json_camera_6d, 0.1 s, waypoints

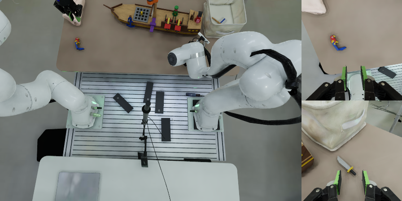R 335 -340 1078, 67 -39 63, 63 75 -20, 45. L -397 -434 881, -1 25 97, 98 20 -4, 30. Camera 1003, 1 -25 -97
{"right": {"position": [0.335, -0.340, 1.078], "rotation": [0.399, -0.527, -0.750, 0.625, 0.755, -0.198], "gripper": 0.045}, "left": {"position": [-0.397, -0.434, 0.881], "rotation": [0.205, -0.948, 0.244, 0.979, 0.201, -0.039], "gripper": 0.030}}

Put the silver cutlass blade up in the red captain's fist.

{"right": {"position": [0.345, -0.346, 1.095], "rotation": [0.401, -0.512, -0.759, 0.618, 0.763, -0.189], "gripper": 0.049}, "left": {"position": [-0.397, -0.434, 0.881], "rotation": [0.196, -0.950, 0.244, 0.981, 0.192, -0.039], "gripper": 0.030}}
